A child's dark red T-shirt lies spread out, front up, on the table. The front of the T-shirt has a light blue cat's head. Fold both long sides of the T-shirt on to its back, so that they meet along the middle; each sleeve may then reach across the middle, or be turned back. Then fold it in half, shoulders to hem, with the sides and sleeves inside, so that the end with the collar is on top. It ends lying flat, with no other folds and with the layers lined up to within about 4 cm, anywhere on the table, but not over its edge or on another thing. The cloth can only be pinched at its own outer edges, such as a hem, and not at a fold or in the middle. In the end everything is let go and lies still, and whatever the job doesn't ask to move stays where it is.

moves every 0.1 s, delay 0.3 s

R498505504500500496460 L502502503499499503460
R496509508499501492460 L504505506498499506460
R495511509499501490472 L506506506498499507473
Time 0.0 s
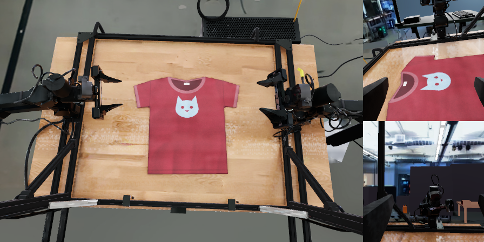C576 R558655310407463500500499600080 L448683324599511508506515401080

R495511508499501490492 L505506506498499506492
R495511509499501491500 L505505506498499506500
R494511508499501490500 L505506507498498507500
R494512509499501490500 L506506506498499508500
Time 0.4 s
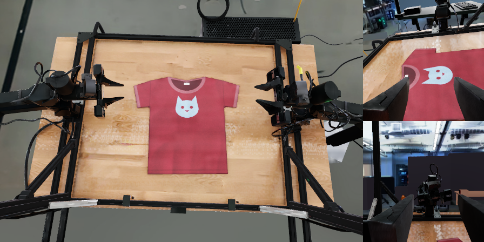C576 R557658313404473502502500600041 L449685326598518509507513401041

R495511508500500491500 L505506507498499507500
R495512509499501491500 L505505507498498506500
R495511509499501490500 L505506506498498507500
R495511509499501490500 L505507506498499507500
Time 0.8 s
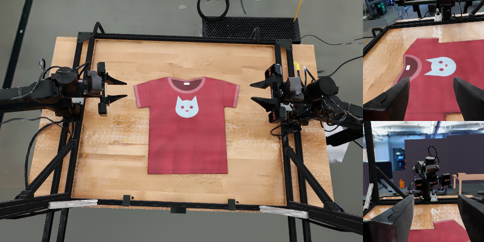C576 R555662317401486504503502600040 L451687329595528511508511401040

R495511508500500490500 L505505507498499507500
R495512508500500490500 L505506507498499507500
R495511509499501490500 L506505506498499507500
R495511509499501490500 L506506507498498507500
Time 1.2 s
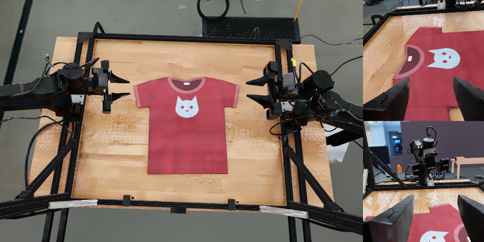C576 R553667320400499505504503600040 L453689332592537512509510401040

R495511509499501491500 L505505506498498506500
R495511509499501491500 L505506507498498506500
R495512509499501490500 L505505506498499507500
R495512509500501490500 L505506507498499508500
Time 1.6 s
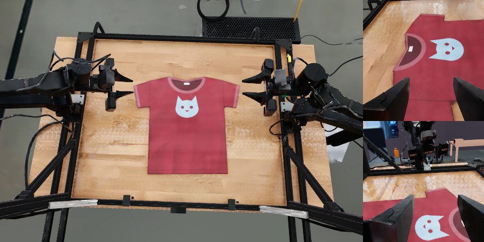C576 R551671324401513506507504600040 L456692334587547512510508401040

R496511509500501491500 L505506506498499507500
R496511509499501491500 L505506506498499506500
R495511509499501490500 L505506507497498507500
R495512508499501489500 L505506507498498507500
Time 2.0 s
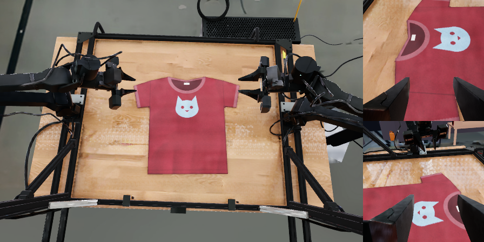C576 R549676328404526507508504600040 L458695337581557513511507401040

R495511509499501490500 L504506506498499507500
R496511509499501491500 L505505506498499507500
R495512509499500491500 L505506507498498507500
R495512509499501490500 L506506507498499507500
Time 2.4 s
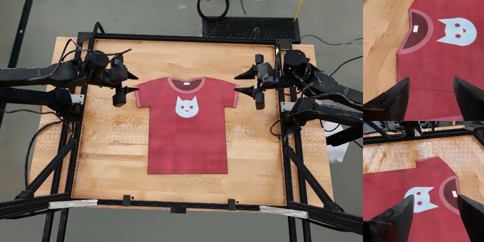C576 R548681331409540508510505599040 L460697339576564513513505401040

R495511509500501490500 L504506506498499507500
R496511509500501490500 L504506506498498507500
R496511509499501490500 L505507506498498507500
R496511509499501490500 L505506508498498507500
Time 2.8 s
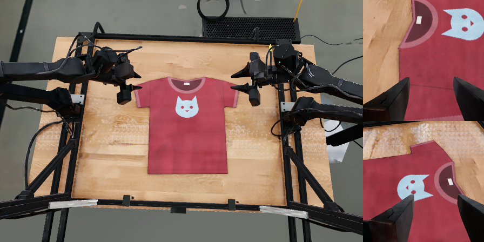C576 R546685335415552508512505599040 L462700342569572512514504401040

R496511509499501491500 L505505507498499506500
R495511509499501491500 L505506506498499507500
R495511509499501490500 L505506506498498507500
R496512510500501490500 L505506506498499507500
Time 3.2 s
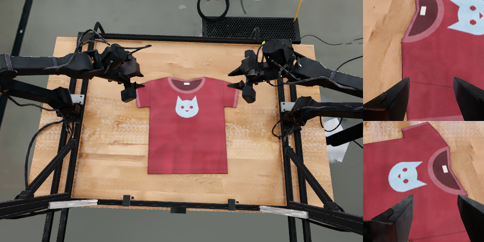C576 R544690338423563508514505599040 L464702344561578512516503401040

R496511508499501491500 L504506507498499507500
R496511508499501490500 L504505507498498507500
R495511509499501490500 L505505507498498507500
R496512509499501490500 L505506507498499507500
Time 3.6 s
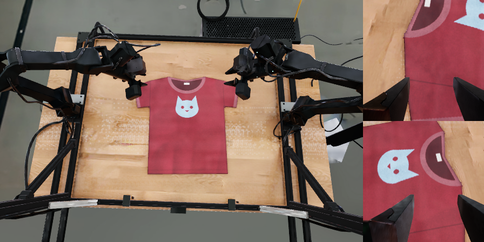C576 R543694342432573508516504599040 L466704346553584511517502401040

R496511509499501491500 L504507506498499507500
R496510509499501490500 L505506506498499507500
R495511509500500490500 L506505506498498507500
R495511509500500490500 L505506507498498507500
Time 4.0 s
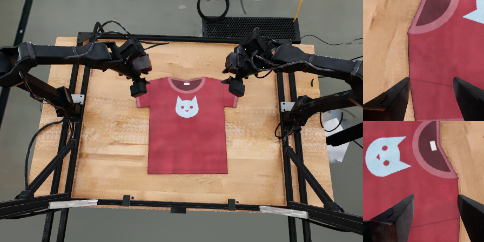C576 R541698346442581508518504598040 L468707349545589510519501402040

R497511508499501491500 L504506507498499506500
R499507505499501494500 L502504504499499504500
R498506504499501495500 L502503503499499504500
R498507506500501494500 L503503504499499504500
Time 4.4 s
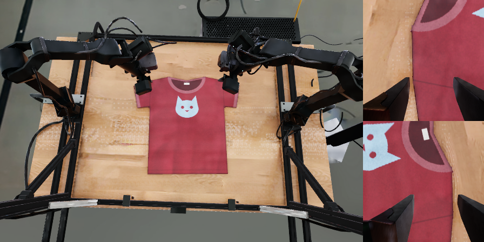C576 R540702349454588507519502598040 L470709352536593508521501402040

R497507506500500493500 L504504505498499505500
R498507506500500494500 L503504504498499505500
R498507506499501494500 L503503503499499504500
R498506505499501495500 L502503503499499504500
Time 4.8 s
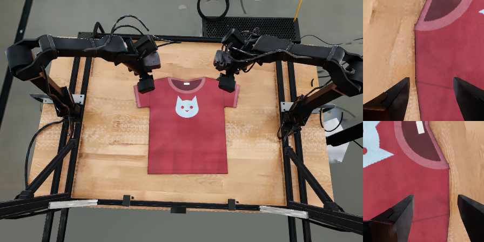C576 R539705352461592507520502598040 L471710353531595507521500402040

R498504504500501496500 L501503504
R499505503500500496500 L501503503499500503500
R499504503499500497500 L501503503
R499504503499500497500 L501502503500499502500
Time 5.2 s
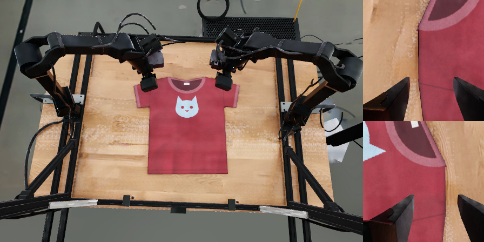C576 R538707354468595506521501598040 L472711354525597506523500403040

R498504504500501497500 L502502502499499502500
R499504503500501496500 L502502502499499503500
R499504503500500496500 L502502502
R499504503499500497500 L501502503500499503500
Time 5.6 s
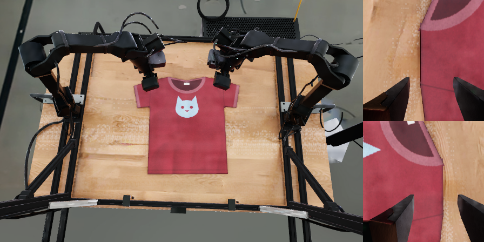C576 R537709355472596505521501598040 L473712355522597505523500403040

R498504503499500497500 L501502502
R498504503500500497500 L502502502499500502500
R500504503500501497500 L501503502499500503500
R499504503500501497500 L501502502
